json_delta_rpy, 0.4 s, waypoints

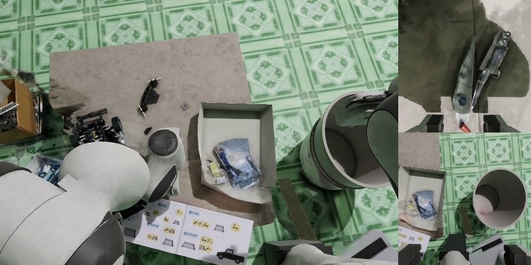R 317 -357 439, 1 -2 -100, 1 -100 2, 78. L 339 69 25, 0 0 -100, 100 -1 0, 37. Camera 150 -1 989, 29 -2 -96, -8 -100 0

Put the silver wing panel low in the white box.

{"right": {"position": {"x": 0.1, "y": 0.0, "z": 0.0}}, "left": {"position": {"x": 0.0, "y": -1.2, "z": -11.0}, "rotation": {"roll": -0.1, "pitch": -0.1, "yaw": 0.0}, "grip": 0.48}}
